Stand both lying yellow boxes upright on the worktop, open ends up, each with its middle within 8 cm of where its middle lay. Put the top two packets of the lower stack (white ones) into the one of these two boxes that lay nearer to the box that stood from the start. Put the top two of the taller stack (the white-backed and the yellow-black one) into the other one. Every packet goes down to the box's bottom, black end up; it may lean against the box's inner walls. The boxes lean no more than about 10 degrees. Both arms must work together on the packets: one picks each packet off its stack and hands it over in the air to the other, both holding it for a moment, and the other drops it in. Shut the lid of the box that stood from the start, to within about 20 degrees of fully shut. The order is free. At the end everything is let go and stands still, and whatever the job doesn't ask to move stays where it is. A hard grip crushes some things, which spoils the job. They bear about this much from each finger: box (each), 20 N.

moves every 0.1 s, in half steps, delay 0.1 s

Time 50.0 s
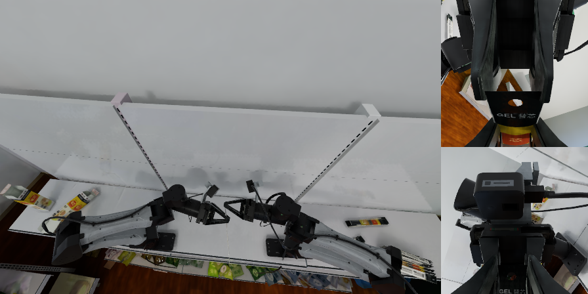C551 R504645303402503522511591541024 L507651291595503470490409459024

hold
R500500500498500500514 L500500500498500500504
R500500500498500500508
hold
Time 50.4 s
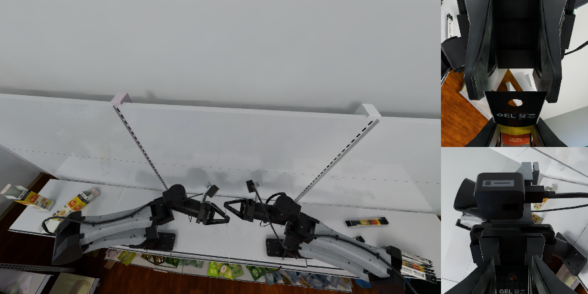C551 R504645303402503522512591541033 L507651291595503470490409459024

L500500500498500500490
hold
L500500500500500500504
hold
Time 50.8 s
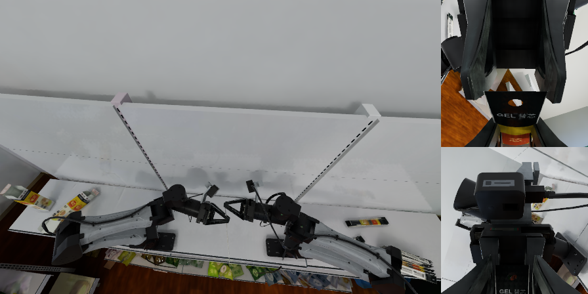C551 R504645303402503522512591541032 L507651291595503470490409460024

R508500499 L494500502
R516500497 L490500503
R540502501500502496500 L475500510500498500490
R559508505499504492500 L462500521500494502490
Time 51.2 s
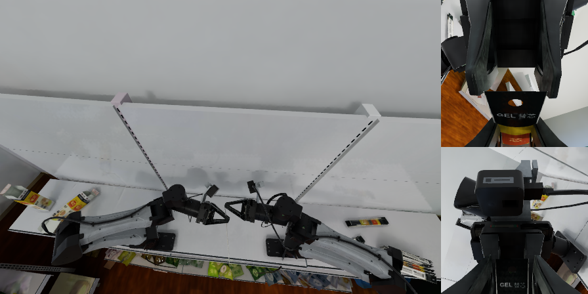C551 R507646303403505523514591539032 L506650292596503471491409460024

R571510510499508488500 L452504530502488504504
R573508508499508488500 L448510530502486506500
R565498507503506490500 L454514530502486506500
R563490505505506492500 L455518534505482508490
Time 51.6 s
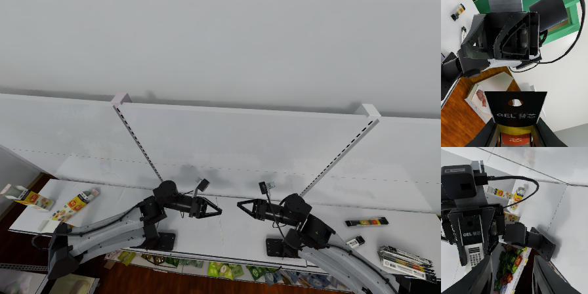C551 R522655308408521533531591527032 L498649300598506484499408460024

R562494503505506490500 L455522540505478512490
R556498499505504488500 L457518540507478511504
R554500499505506490500 L455510544511474511500
R554502499507510489500 L450500546513470511500
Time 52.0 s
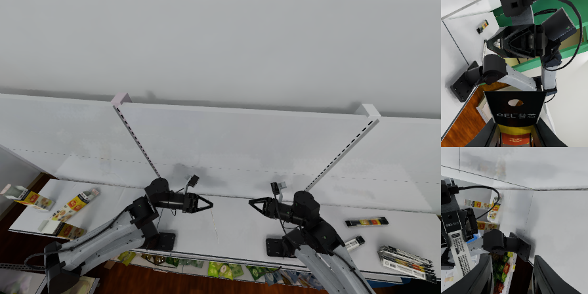C551 R534663311416535542543590511032 L489654307599515498513408463024

R542494498509506493500 L459490542515474507490
R542490502511510493500 L454484546517470507490
R551494508509518491500 L442490551515464511504
R535490509511510493500 L455488538515472509500
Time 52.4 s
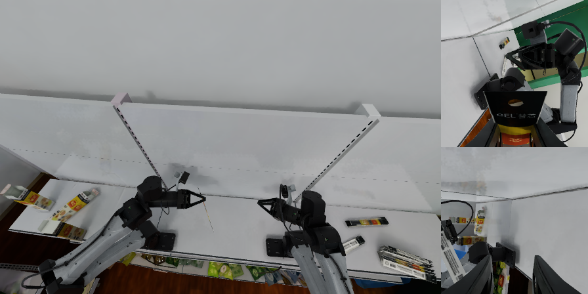C551 R544668312426542552548588497032 L481655314596522517527410466024

R535486515515512491500 L453484536517472511500
R546488518511520491500 L441490541513468515490
R562492525507530487500 L426490546515460517490
R567488529509530483500 L423484545518460519504
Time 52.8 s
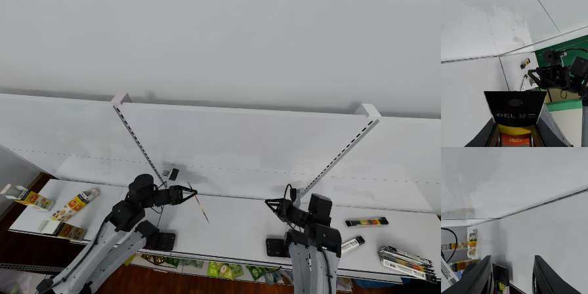C551 R552671315437547561548586483032 L472655321589530534540412472024

R573486528510528477500 L423482539516460521500
R578488526508528475500 L423482539516460523500
R584490519504526472500 L423482535516462525500
R589492513499524470500 L424482532514464525490
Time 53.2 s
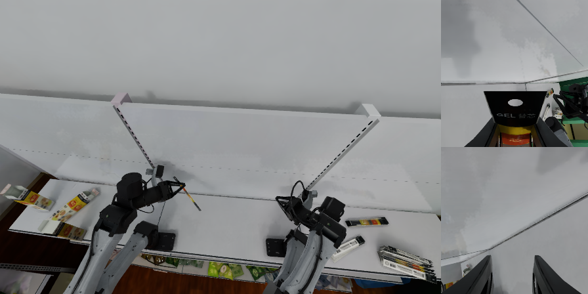C551 R566672318457555572546582465032 L457654327572540557556419485024

R571492508500514472500 L446484523514474521490
R572494502496510472500 L450486520510478519504
R578496495490514473500 L444492521506474522500
R580496493488514475500 L444490523506476520500
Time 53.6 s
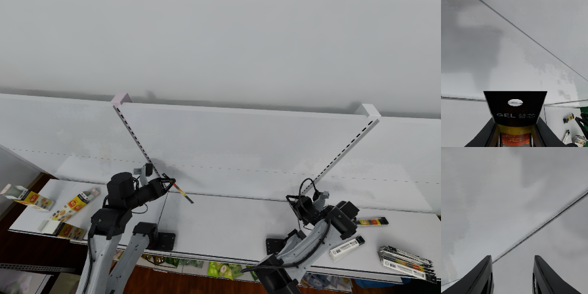C551 R578673318471563572547575454032 L448652331558544569565424494024

R581498487484512477500 L446488521506478520500
R585500483480512480500 L443488519504476520490
R591500480478514482500 L441486519504476522490
R593502478478512482500 L439486517502476522504
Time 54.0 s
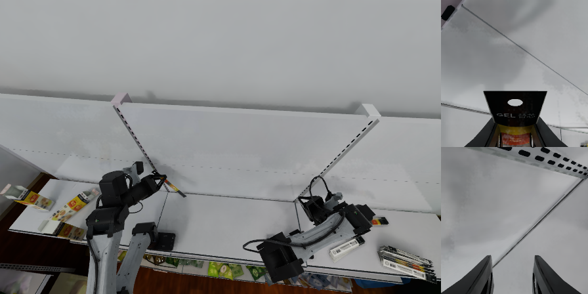C551 R589674316479571568545568443032 L440651333544548576571429503024

R596502478478512482500 L437488517500478522500
R598502476477512484500 L439488517500478522500
R575498480483508485500 L457488514501486518500
R577498480483508487500 L455488512501486518490
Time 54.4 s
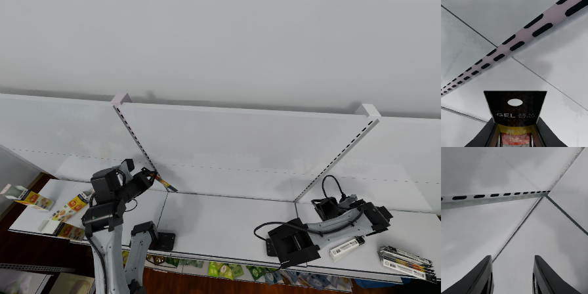C551 R603676313487580559542558430032 L429649336527552581575436515024

R585500479483510487500 L445488511500482518504
R598500478481512488500 L435486513498478518500
R577502482483510489500 L451490510497484516500
R577502482483510489500 L449488508497484516490
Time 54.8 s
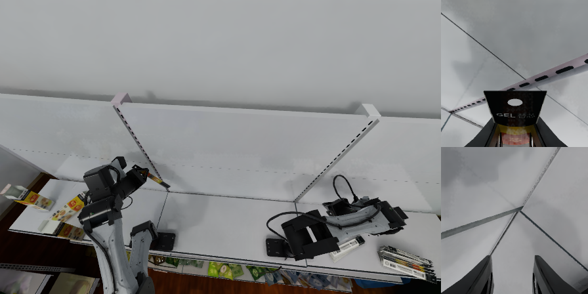C551 R614678311491585553540551424032 L421647338515554583577441525024

R585502483483512491500 L440488507496482518490
R599504482481516492500 L428484508496478520504
R577504484485514493500 L444490507495484516500
R577504484485514493500 L442488503495484516500
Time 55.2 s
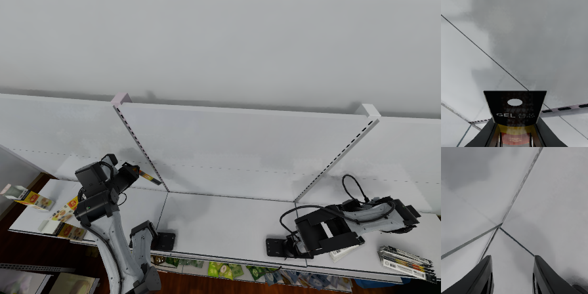C551 R626680309496589546537544418032 L411645339501556583577447536024

R587504485485516491500 L434484502496482518500
R601508486483518491500 L422482503494478521500
R579506485485514493500 L440488503493484517500
R579508485485516493500 L436488501495484516490
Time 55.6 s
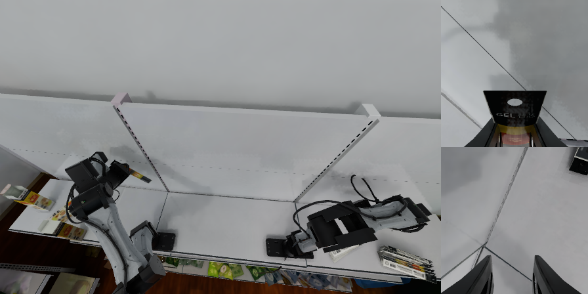C551 R639683308500592538532536413032 L400643340486559580574453548024

R587508489485516489500 L426482500496482518490
R599514490483518489500 L414476499496478520504
R577510490487514493500 L434482500496484518500
R578512492487516491500 L431482496494484519500
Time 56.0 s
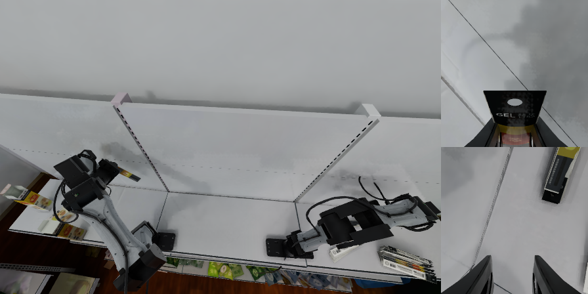C551 R650686307505595532528529409032 L389641340474560576571459557024

R586512495487516489500 L423480494494482521500
R598516496485518489500 L411476493494478523490
R578514495485514493500 L431484494493484517490
R578516497485514491500 L429482490493484517504
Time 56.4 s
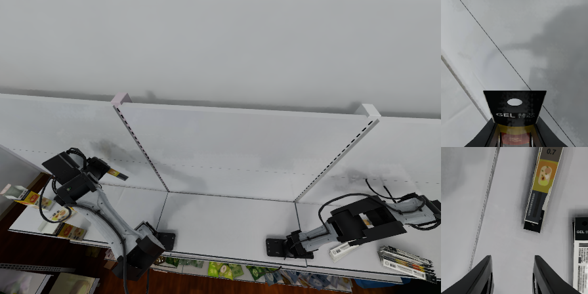C551 R662690306509596525522523405032 L377639339462560570567465566024

R586516501485516487500 L421478489494482519500
R596520502485516485500 L413476487494478521500
R576518500487514491500 L433480490495484516490
R576518498487516489500 L431482486493482517490
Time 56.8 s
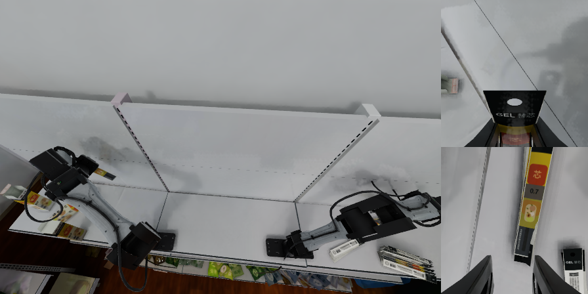C551 R673694307514597518516516403032 L365638338451559564561471573024

R584518501485516487500 L422478484494480519504
R595524502483518485500 L410476483494478521500
R574520500485516489500 L428482484493482517500
R564522497487514489500 L430484482493482515490
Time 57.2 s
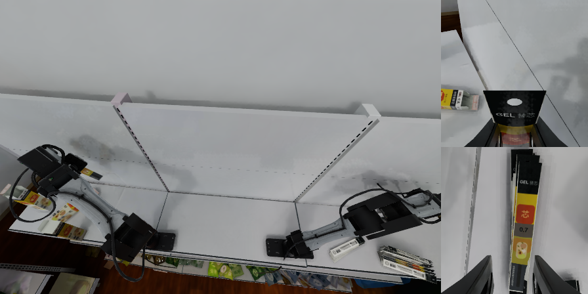C551 R685699307520597510509508401032 L351635337440556557554477581024

R564520497489514487500 L422478482493480517490
R568526500489514487500 L410474481494476519504
R554524499489512491500 L430482482493482515500
R540524499491508493500 L430484480491480515500
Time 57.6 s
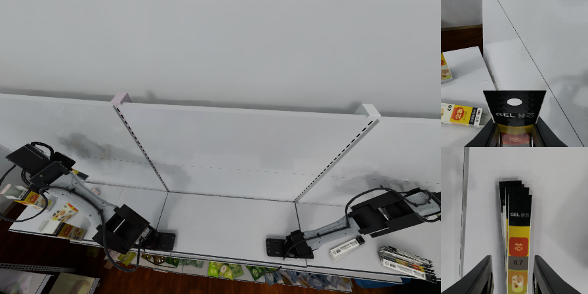C551 R692703307524597505505504400032 L340633336431553550547481586024

R534520499493506493500 L422478478494480519490
R532520499495506492500 L410474477494476521490
R528518500495504492500 L432486478493480515504
R522514500496504494500 L432486480493480515500
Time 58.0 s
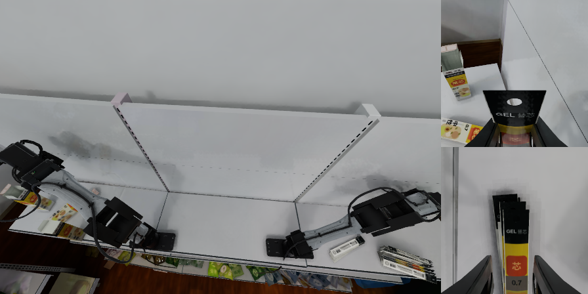C551 R695707307526596502503502400032 L327631333422548540538486591024

R516514499 L424478476493478517500
R512518501 L410476475494476519490
R512518499 L430486476493480515490
R508516499 L430488476493478515504
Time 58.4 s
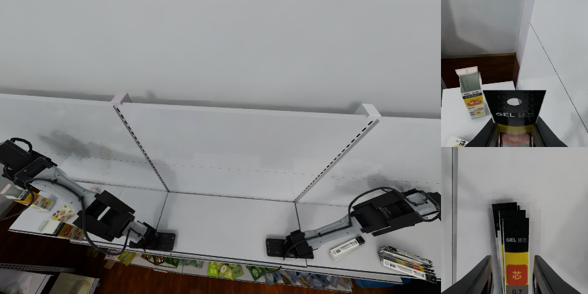C551 R696707307528596502502501400032 L316629332415542532530489595023

R506516500 L424480474493476517500
R506516500 L411476471494474519500
R506516500 L430488474493478515500
R506516498 L431492472493478515500
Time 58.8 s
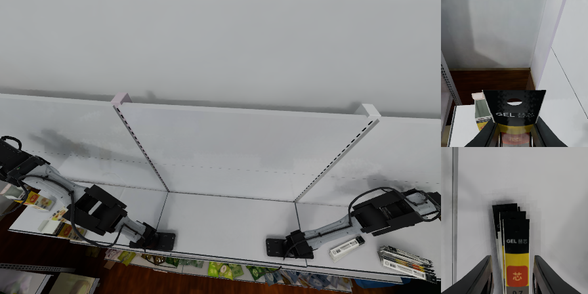C551 R696708307528596501502501400032 L303627329408534521519492598024

R504512498 L425488470493476517500
R504504500 L417486469493474517490
L438496473493480511504
R504498502 L448504476493482507500
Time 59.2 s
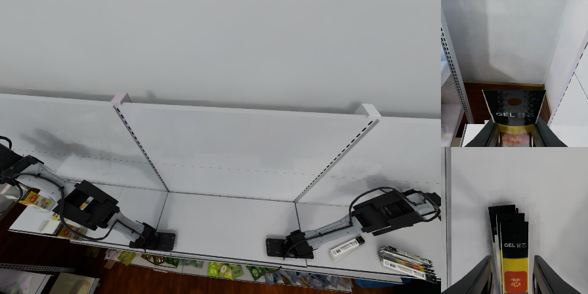C551 R696709307527596500501500400032 L292626327405528510509494599024

R504498500 L454502478493484507500
L452500480493486509490
R502496500 L458506481493488507490
R502496500 L467512485492490503504
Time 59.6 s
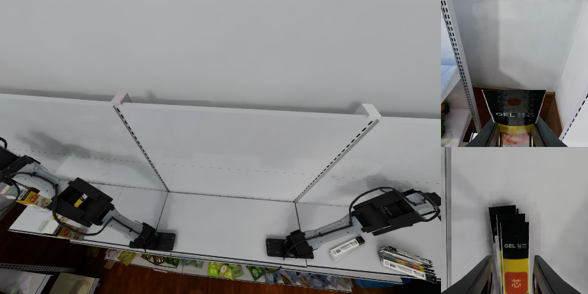C551 R697709307527596500501500400032 L286627325403525504503496600023

L475512488494494500500
R502496500 L479510492494496500500
R502496500 L481510492494496500500
R502496500 L481508494494496500490
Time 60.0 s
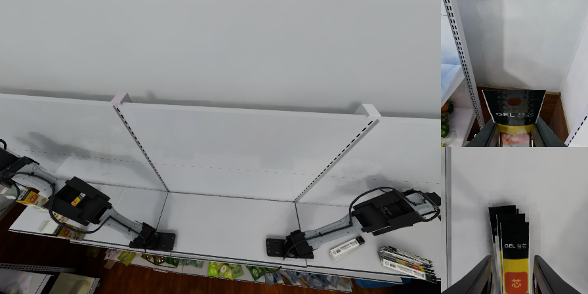C551 R697709307527596500501500400032 L284629325404526502502497600024

L483510493496496500504
L483510493
R502496500 L487508493
L489506493496498500490
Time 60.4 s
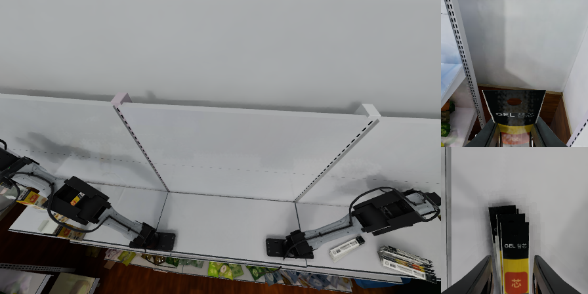C551 R697709307527596500501500400032 L283630325404526502501497600024

L489506493
L489506493496498500504
L489506493
L489506493
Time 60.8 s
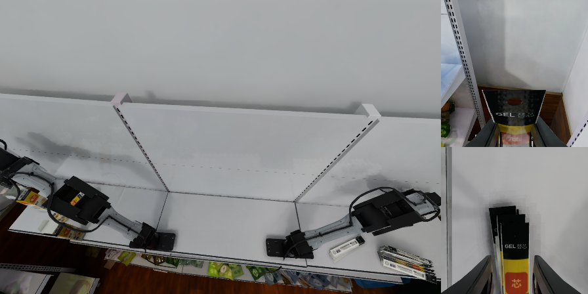C551 R697709307527596500501500400032 L282631325404526501501498600024

L492504495
L496500496
L500494498498500500490
L500494500500500500504
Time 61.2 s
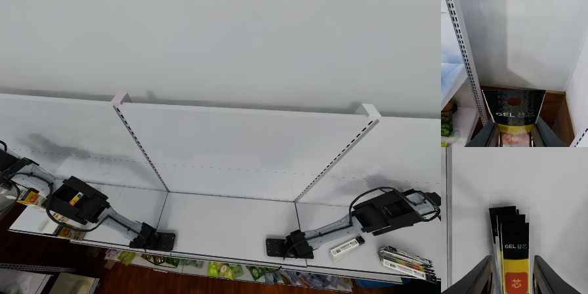C551 R697709307527596500501500400032 L281631324403526500500499600024

hold
L500506500
L500508500500500498490
L500508500
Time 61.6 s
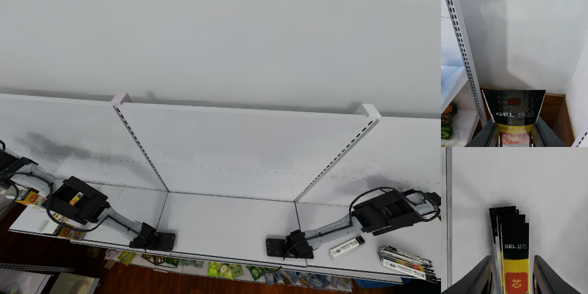C551 R697709307527596500501500400032 L281630324403525500500499600024

L500508500500500498504
L500508500
L500508500
L500506500
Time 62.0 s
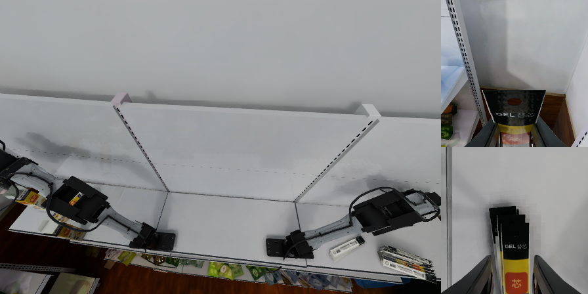C551 R697709307528596500501500400032 L281631324403526500500499600024

L500506500
R504502500 L498510500
R506506500 L498514502498500496490
R510514497500498500500 L494524502
R514526495 L490532505498502494504
R512536495500496504500 L488538505497502492500
R509544493499494506500 L488540505497502492500
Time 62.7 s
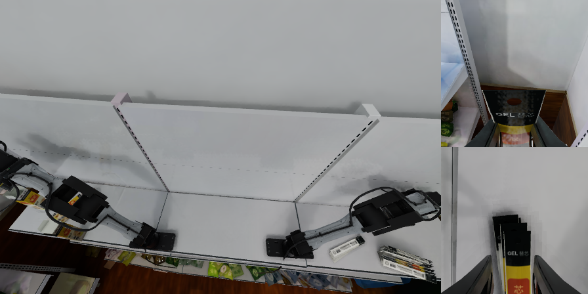C551 R699709308530595501502500400032 L280634325404528500500500600024

R503538492499494506500 L491536507498502494490
R501530494500496504500 L495528506
R500522496 L497524506498502496504
R496522494 L498524504
